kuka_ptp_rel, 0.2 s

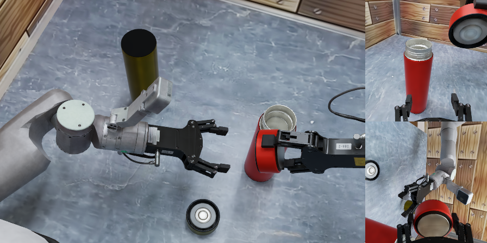R joints 99 65 -115 -85 -49 -68 -35, 384 -176 266, -8 92 -39, -4 39 92, 67. L joints -21 23 37 -94 -27 22 -39, 420 -90 153, 24 -94 -23, -96 -27 11, 69. Camera 85 -114 865, 46 13 -88, 28 -96 1

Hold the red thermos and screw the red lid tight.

R: PTP_REL {A1 6.53, A2 -4.24, A3 -4.08, A4 2.97, A5 -10.57, A6 -0.03, A7 -8.04}
R: GRIP(25.8)
L: PTP_REL {A1 3.61, A2 -1.74, A3 0.99, A4 -1.40, A5 4.27, A6 -3.71, A7 7.33}
L: GRIP(70.0)
